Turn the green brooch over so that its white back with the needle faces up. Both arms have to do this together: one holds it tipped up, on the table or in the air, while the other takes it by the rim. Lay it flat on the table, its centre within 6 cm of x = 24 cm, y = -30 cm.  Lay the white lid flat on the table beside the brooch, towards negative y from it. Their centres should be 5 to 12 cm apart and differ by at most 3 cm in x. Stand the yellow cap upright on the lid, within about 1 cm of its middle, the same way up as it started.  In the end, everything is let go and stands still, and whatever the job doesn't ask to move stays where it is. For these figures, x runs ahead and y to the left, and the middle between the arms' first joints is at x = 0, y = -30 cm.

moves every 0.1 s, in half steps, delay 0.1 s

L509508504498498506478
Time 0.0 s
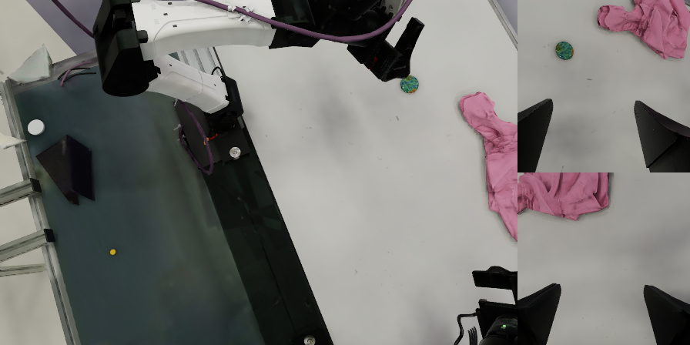C578 R599650231575557534526523406088 L561649338587548513535460415088

L517518506498496512478
L533532515495492524484
L545534522493488529500
L556524528493486529500
L557526526495484530500
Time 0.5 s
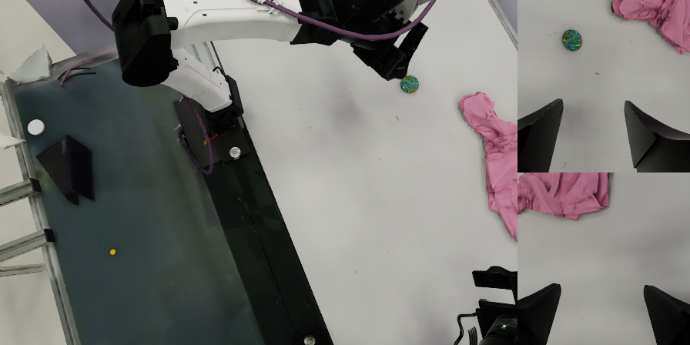C578 R599650231575557534526523406088 L565657340578561514543463418066

L551530524495484530500
L549534523494484532500
L546536520493484534500
L544536519493484534500
L540538518493486534500
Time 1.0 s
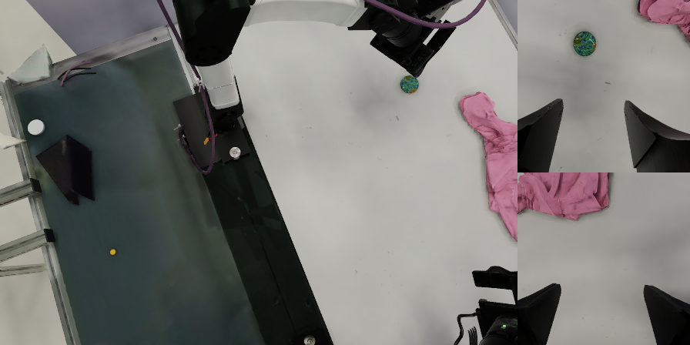C578 R599650231575557534526523406088 L576666345561578516558471424066

L537540516495486535500
L533540515495486535500
L531540514495486535500
L525538512493486534500
L522536510494488532500
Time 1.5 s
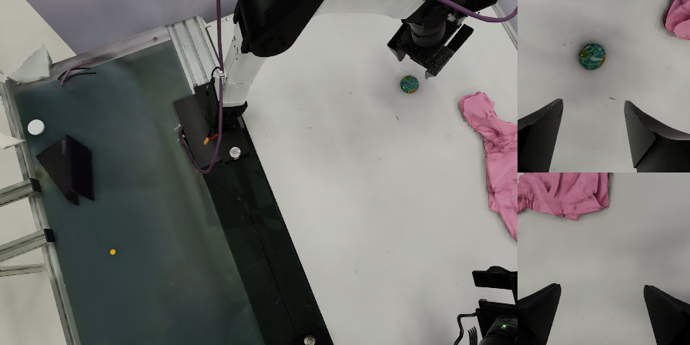C578 R599650231575557534526523406088 L585676349542589516568480430066

L516534508496488533500
L512534509496488533500
L508534507497488531500
L502532507498490529500
L494522504498492523500
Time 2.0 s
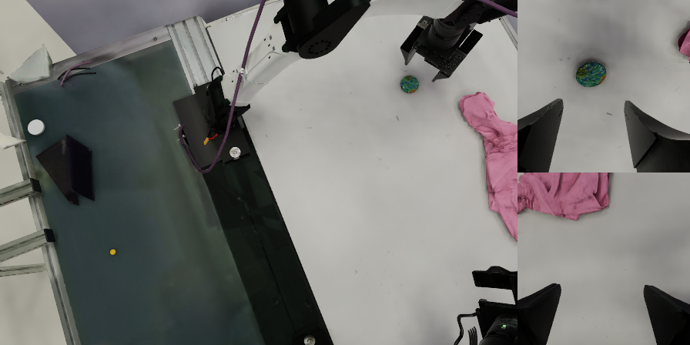C578 R599650231575557534526523406088 L592685351526596514575490434066

L492516503498492521500
L492510503500492517500
L496508505501494515500
L494512504501494515500
L490508503501494513500
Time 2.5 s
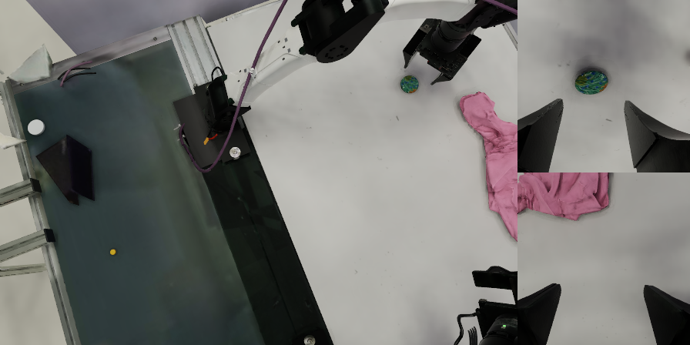C578 R599650231575557534526523406088 L594689351516598512577495437066

L490508503501494513500
L492508503501494513500
L494504504502496511500
L492502503503496510500
L487500501503496510500
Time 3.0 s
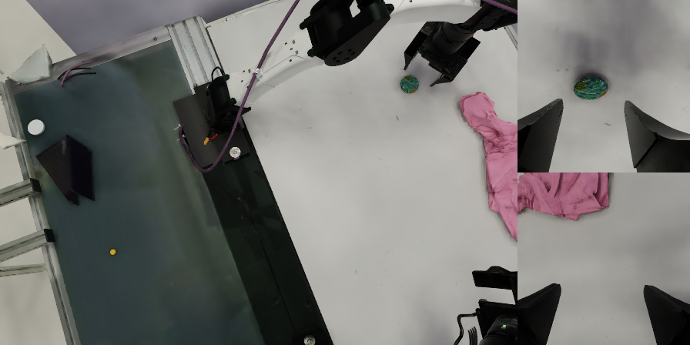C578 R599650231575557534526523406088 L594692352511599511578498438066

L490494503502498507500
L494492504
L494494504
L493496502
L491496501
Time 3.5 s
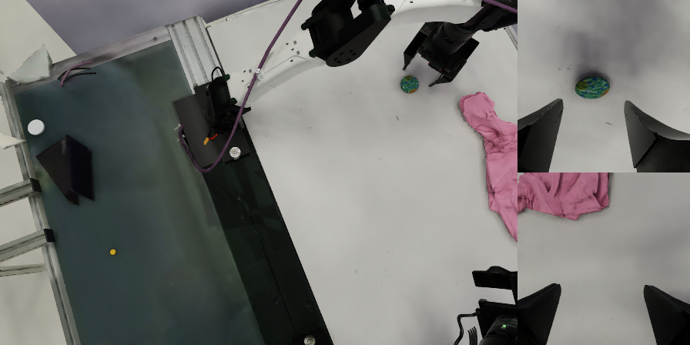C578 R599650231575557534526523406088 L594692352510599511579499438066

L493496502
L493496502
L493496502
L493496502
L493496502
L493496502
L493496502
L493496502
L495498502
L497498503
hold
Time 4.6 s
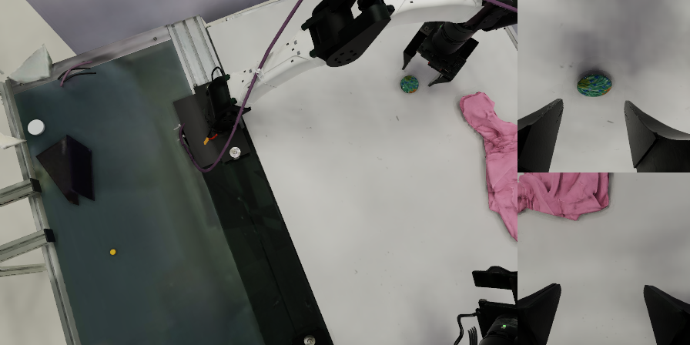C578 R599650231575557534526523406088 L593691352509599512579500438066

hold
hold
hold
hold
L498506499502496501500
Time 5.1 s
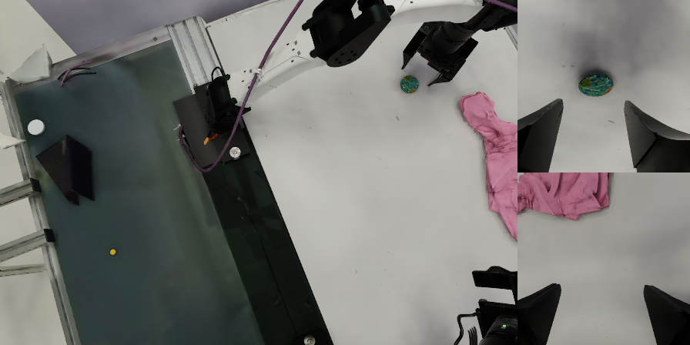C578 R599650231575557534526523406088 L593691352508599512579501439066

L497512497
L496522494500492500500
L493534491500490500500
L495538492501490498500
L501528492501492496500
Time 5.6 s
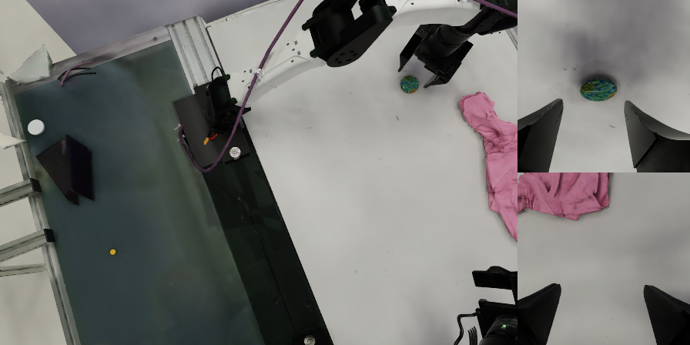C578 R599650231575557534526523406088 L591695352505599512581503442066

L508514495501492492500
L513506494502496490500
L508510495501498492500
L505504493502500494500
L507500494502500494500
